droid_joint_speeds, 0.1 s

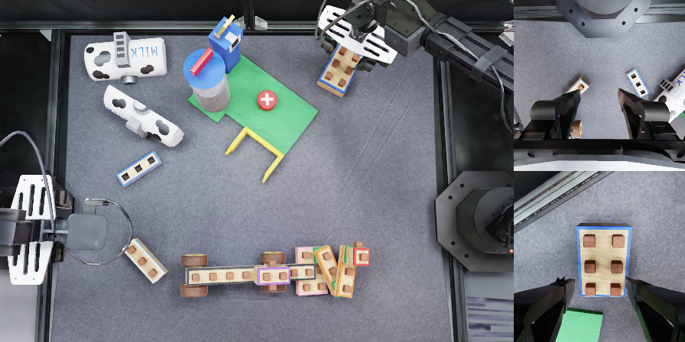R joints -49 17 4 2 66 68, 326 -187 75, 0 1 -100, -48 -88 -1, 50. L joints -6 -37 39 0 87 -4, -10 309 187, 0 -2 -100, 100 -1 0, 53. Camera 2 -9 844, 12 0 -99, 0 -100 0

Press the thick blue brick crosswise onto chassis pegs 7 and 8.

[-0.02, 0.03, -0.01, 0.00, -0.01, -0.02, 0.05, 0.01, 0.00, 0.02, 0.00, -0.02, 0.01, 0.00]
